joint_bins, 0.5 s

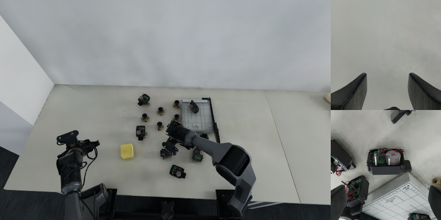R joints 50 107 -75 -22 64 -78, 288 -75 83, 27 -23 -93, 67 74 1, 92. L joints 25 44 -29 -2 40 1, 197 386 171, 58 28 -77, 44 -90 0, 45. Camera -94 -2 937, 54 2 -84, 4 -100 0

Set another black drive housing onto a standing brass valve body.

128 128 129 128 129 127 237 128 128 128 128 128 128 117
